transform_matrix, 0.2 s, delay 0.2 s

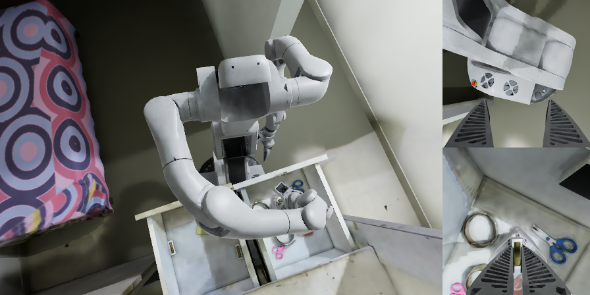R 86 168 69, 0 0 -100, -59 81 0, 13. L -214 184 -268, 37 -15 -92, -90 -31 -31, 119. Base. Camera 20 -102 1055, -23 3 -97, 14 99 0
right matrix: -0.807 -0.591 0.001 0.086 -0.591 0.807 -0.004 0.168 0.002 -0.004 -1.000 0.069; gripper: 0.013
left matrix: 0.235 -0.898 0.371 -0.214 -0.941 -0.306 -0.146 0.184 0.245 -0.315 -0.917 -0.268; gripper: 0.119
base: 0.000 0.000 0.000

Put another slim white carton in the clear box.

right matrix: -0.793 -0.610 0.007 0.087 -0.610 0.793 -0.013 0.155 0.002 -0.014 -1.000 0.117; gripper: 0.025
left matrix: 0.233 -0.899 0.370 -0.214 -0.941 -0.305 -0.147 0.184 0.245 -0.314 -0.917 -0.268
